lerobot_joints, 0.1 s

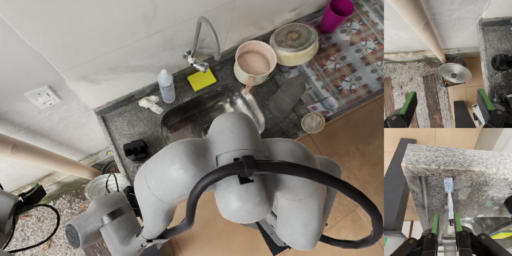R joints 35 33 36 -113 -34 104 -6, 234 106 66, 8 -55 -83, 99 15 0, 25. L joints 4 -62 6 -161 2 127 12, 351 358 394, 48 1 -88, -3 -100 -3, 90. Camera 124 -13 1104, 25 -13 -96, -45 -89 0
{"right_j1.pos": 35.3, "right_j2.pos": 33.2, "right_j3.pos": 35.6, "right_j4.pos": -112.8, "right_j5.pos": -34.3, "right_j6.pos": 104.2, "right_j7.pos": -5.8, "right_grip.pos": 28, "left_j1.pos": 4.3, "left_j2.pos": -62.1, "left_j3.pos": 5.7, "left_j4.pos": -160.6, "left_j5.pos": 2.4, "left_j6.pos": 126.9, "left_j7.pos": 11.7, "left_grip.pos": 99}

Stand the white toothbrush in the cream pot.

{"right_j1.pos": 36.8, "right_j2.pos": 35.1, "right_j3.pos": 35.0, "right_j4.pos": -110.1, "right_j5.pos": -35.8, "right_j6.pos": 102.0, "right_j7.pos": -7.0, "right_grip.pos": 28, "left_j1.pos": 4.3, "left_j2.pos": -62.1, "left_j3.pos": 5.7, "left_j4.pos": -160.6, "left_j5.pos": 2.4, "left_j6.pos": 126.9, "left_j7.pos": 11.7, "left_grip.pos": 99}
